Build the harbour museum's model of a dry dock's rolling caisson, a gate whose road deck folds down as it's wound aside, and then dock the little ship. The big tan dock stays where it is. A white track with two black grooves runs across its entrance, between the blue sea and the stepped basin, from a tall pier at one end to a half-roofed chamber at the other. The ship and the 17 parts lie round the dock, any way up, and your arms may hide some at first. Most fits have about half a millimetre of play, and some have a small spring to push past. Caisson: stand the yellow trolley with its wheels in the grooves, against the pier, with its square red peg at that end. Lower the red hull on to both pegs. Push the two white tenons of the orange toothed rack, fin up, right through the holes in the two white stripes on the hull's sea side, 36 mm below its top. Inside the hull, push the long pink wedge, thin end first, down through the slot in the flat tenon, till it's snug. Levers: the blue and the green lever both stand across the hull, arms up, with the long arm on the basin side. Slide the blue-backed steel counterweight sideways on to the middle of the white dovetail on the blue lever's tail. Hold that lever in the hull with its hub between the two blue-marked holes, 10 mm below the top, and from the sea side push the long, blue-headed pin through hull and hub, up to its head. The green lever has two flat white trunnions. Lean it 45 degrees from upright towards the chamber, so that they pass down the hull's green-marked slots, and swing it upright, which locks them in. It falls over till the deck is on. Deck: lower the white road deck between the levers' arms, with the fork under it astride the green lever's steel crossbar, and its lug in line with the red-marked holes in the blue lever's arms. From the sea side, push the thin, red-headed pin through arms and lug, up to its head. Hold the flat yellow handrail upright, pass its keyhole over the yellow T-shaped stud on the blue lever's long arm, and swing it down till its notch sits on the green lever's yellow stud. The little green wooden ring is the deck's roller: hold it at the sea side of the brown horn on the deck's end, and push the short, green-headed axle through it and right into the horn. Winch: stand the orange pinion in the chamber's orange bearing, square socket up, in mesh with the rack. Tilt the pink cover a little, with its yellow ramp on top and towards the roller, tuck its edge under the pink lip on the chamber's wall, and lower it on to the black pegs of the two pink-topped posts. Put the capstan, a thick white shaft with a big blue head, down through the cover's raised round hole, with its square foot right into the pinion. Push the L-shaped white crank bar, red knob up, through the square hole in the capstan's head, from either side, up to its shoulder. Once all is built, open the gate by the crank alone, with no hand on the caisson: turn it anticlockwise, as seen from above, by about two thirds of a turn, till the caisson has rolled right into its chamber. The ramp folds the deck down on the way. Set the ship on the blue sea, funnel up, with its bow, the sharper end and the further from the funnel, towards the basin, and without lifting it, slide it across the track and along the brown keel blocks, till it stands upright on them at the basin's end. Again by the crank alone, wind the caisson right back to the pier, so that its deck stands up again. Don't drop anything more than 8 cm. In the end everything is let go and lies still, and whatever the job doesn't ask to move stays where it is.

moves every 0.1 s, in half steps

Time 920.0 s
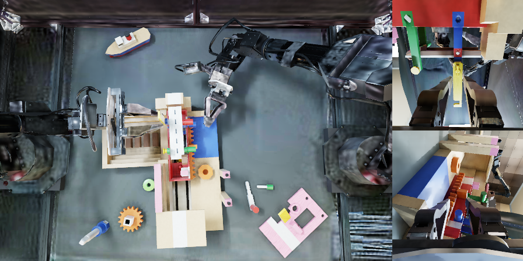C584 R508654272461524411501404473026 L482630270600499503497501600015

L498496507
L498496507
L498498507
L498498507
L498500507
L498500507
L498498507
L498500507
L498500507
L498500507
L498498507
L498500507
L498500507
L498500507
L498500507
L498500507
L499498504
hold
L499498504
hold
L497498505
L499500503
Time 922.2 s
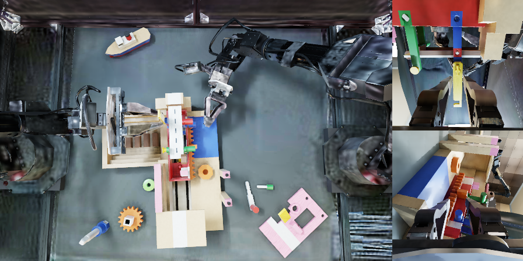C584 R508654272461524411501404473026 L482630271600499504496501600015

hold
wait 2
L499502498515500501490
L499502496532500502490
L497504492541502503490
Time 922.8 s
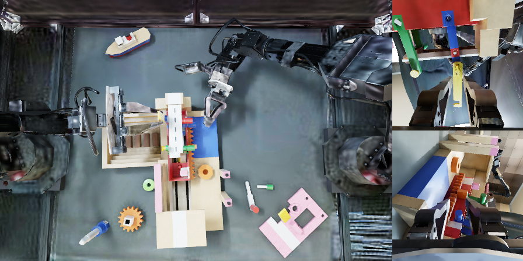C584 R508654272461524411501404473026 L482630272600499505495489599015

L498504488543502502490
L499504484543502502490
L497506486543502502490
L497506486543502502490
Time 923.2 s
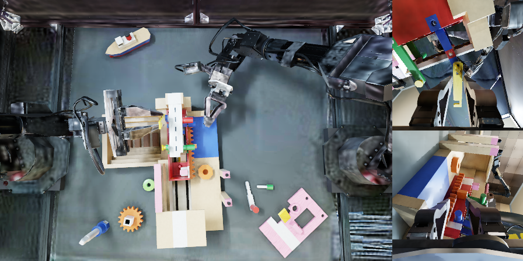C584 R508654272461524411501404473026 L482630270600499505495465593015

L496508487541502503490
L496508487542502505490
L497508486542502505490
L496508487543502502490
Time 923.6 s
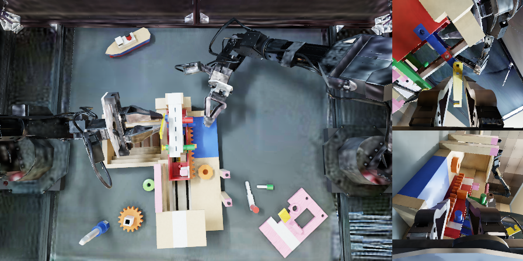C584 R508654272461524411501404473026 L482630269600499504496438578015

L496510489543502502490
L496510489541502503490
L496512489541500503490
L496512489541500503490
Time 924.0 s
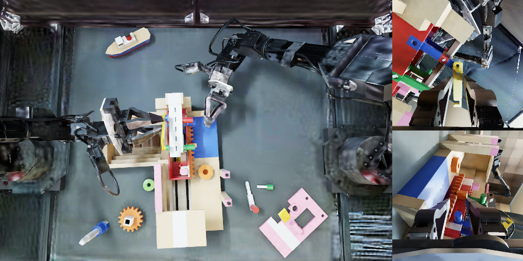C584 R508654272461524411501404473026 L482631268600499504497420560015

L497510491541502503490
L495512491541502503490
L495512491542502505490
L495510491533502504490
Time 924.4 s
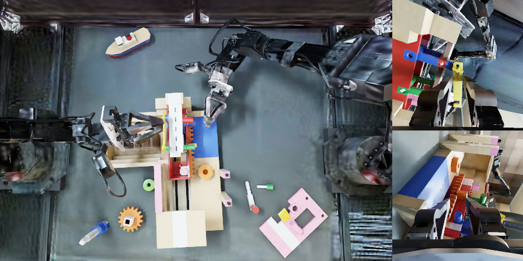C584 R508654272461524411501404473026 L482633267600499504498406533015

L496510493522500503490
L496510493518500502490
L494510494516500503490
L494510494516500503490
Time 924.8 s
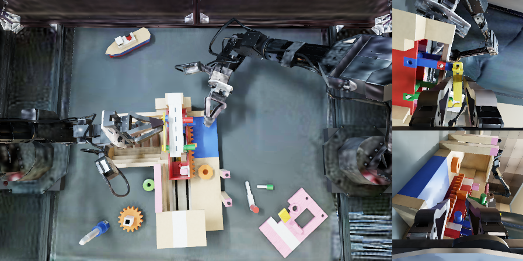C584 R508654272461524411501404473026 L482633267600499505498402521015

L494510494516500503490
L494510494511502503490
L494508494505502503490
L494506494503504503490
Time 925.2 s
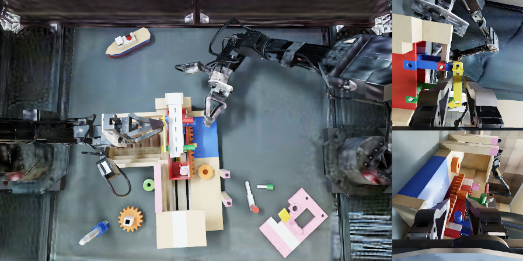C584 R508654272461524411501404473026 L482633266600499504498401514015

L494508494503506503490
L492508496505504503490
L493508498505504503490
L492508496505504503490
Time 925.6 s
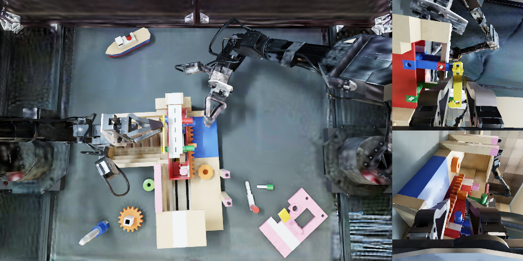C584 R508654272461524411501404473026 L482633266600498502498401513015

L493510498506504504490
L493510498506504504490
L493510498506504504490
L495510497508502504490
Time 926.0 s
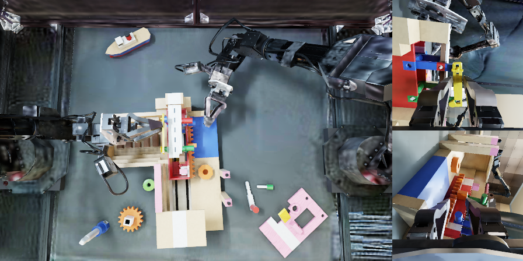C584 R508654272461524411501404473026 L482633266600498500498401511015

L495510497509500503490
L495512497510500505490
L495512497510498505490
L497512497512498504490
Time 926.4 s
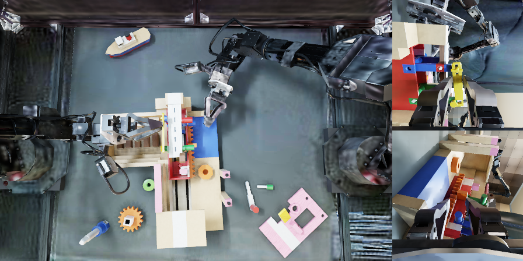C584 R508654272461524411501404473026 L482633267600498501498400505015

L496512495512498504490
L496514493510500505490
L496516493510500505490
L496514493508500506490
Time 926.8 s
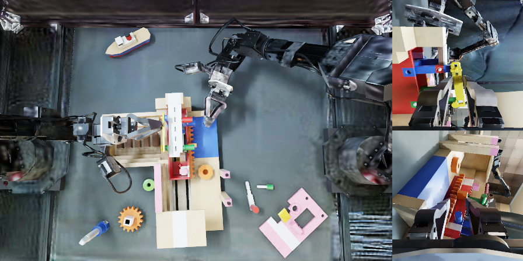C584 R508654272461524411501404473026 L482633267600498502498400500015

L496514493506500504490
L496514493502500506490
L496514493502502506490
L494514494502502506490
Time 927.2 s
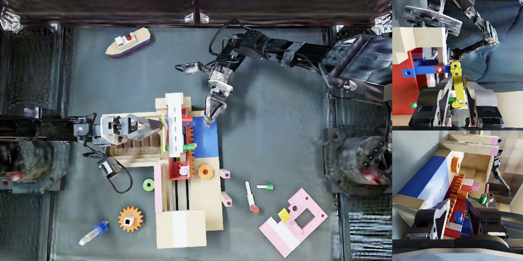C584 R508654272461524411501404473026 L482633267600497503497400499015

L494514494502502506490
L495514491502502506490
L495514491502502506490
L496514493502502506490
L494514494502502506490
L496514493502502506490
L494514494502502506490
L494514494502502506490
L496514493502502506490
L496514493502502506490
L496514493502502506490
L496514493500502506490
L496512493496500506490
L496510493491498505490
L496508495489496504490
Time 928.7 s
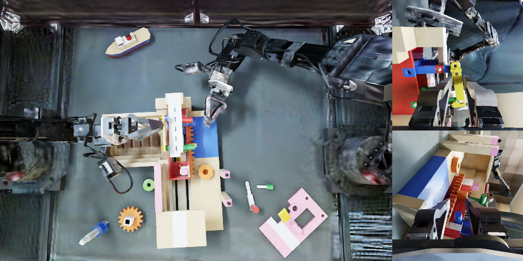C584 R508654272461524411501404473026 L482634267600498504498400500016

L496506495487496504490
L496502495484496503490
L497500497484496501490
L496502495490500501490
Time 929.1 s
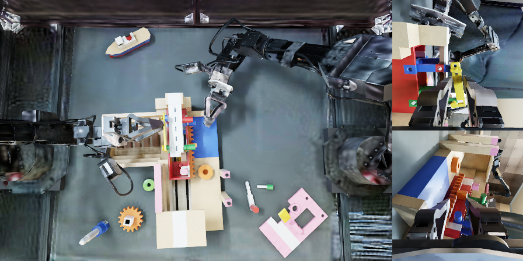C584 R508654272461524411501404473026 L482634267600499506499400507016

L496502495494504502490
L496504493498506501490
L493504498498506501490
L494504500498506501490
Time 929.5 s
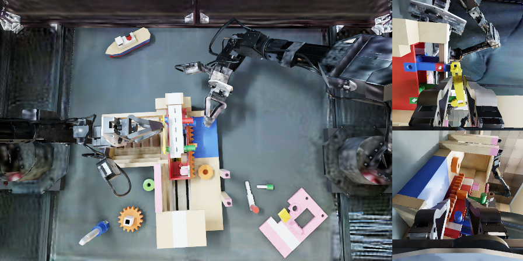C584 R508654272461524411501404473026 L482634266600499503499400506016

L494504500499506503490
L496504499500506500490
L496504501501506502490
L496504499501506502490
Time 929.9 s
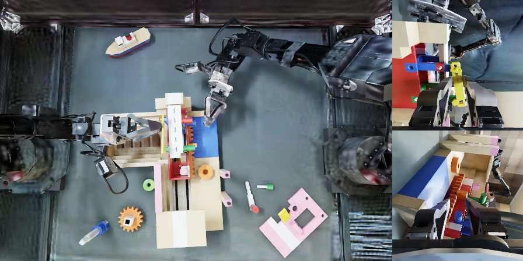C584 R508654272461524411501404473026 L481634266600499499500400504016

L498504501501506502490
L498504501501502502490
L501504502501496502490
L500504500501494502490
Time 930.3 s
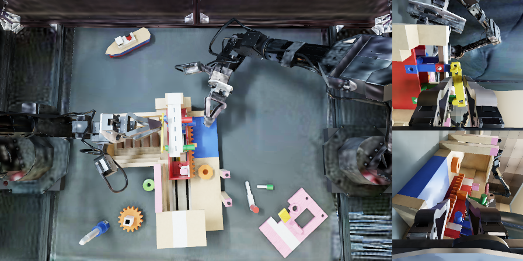C584 R508654272461524411501404473026 L481634267600499499500400504016

L501506497501492502490
L499506498503492501490
L499506498503492501490
L499508496503492501490
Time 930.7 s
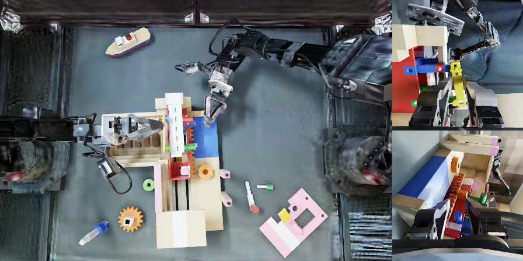C584 R508654272461524411501404473026 L482633267600498504498400502016

L497510497503492503490
L495512497503496503490
L495510497503502503490
L495510497506506504490
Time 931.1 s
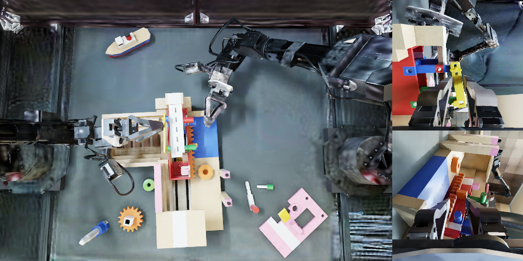C584 R508654272461524411501404473026 L482633266600498505497400501016

L493512498506506504490
L494512500506506504490
L493512498506506504490
L493510498503506503490
